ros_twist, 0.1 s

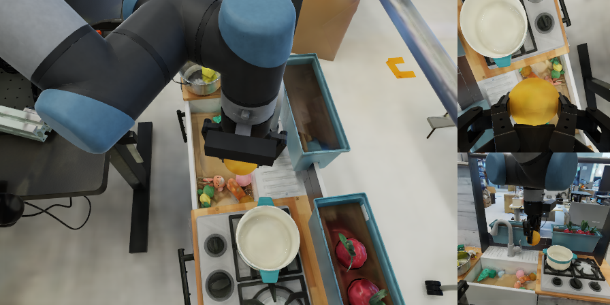R 621 -251 187, -1 -4 -100, -98 22 0, 53. Camera 580 -488 669, 3 46 -89, 100 -5 1

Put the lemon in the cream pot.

twist: {linear: {x: 0.105, y: -0.200, z: -0.104}, angular: {x: 0.11, y: -0.06, z: -0.27}}
gripper: {position: 0.013}
